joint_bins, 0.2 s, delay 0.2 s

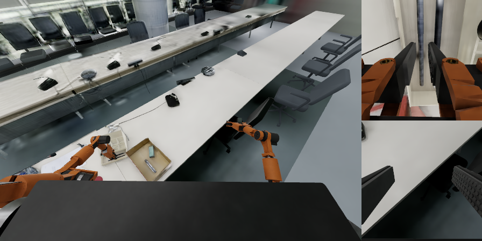R joints 112 -78 -85 -77 17 52 -8, 625 -395 297, 76 1 -65, -2 -100 -3, 73. L joints -107 -78 98 -42 -16 57 -108, 442 563 27, 4 2 -100, 93 37 4, 17. Torso joints 240. Base. Camera 58 0 1043, 61 0 -79, 1 -100 0

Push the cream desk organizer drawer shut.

128 128 128 128 128 128 128 255 134 131 125 102 129 150 125 63 128 128 128 128
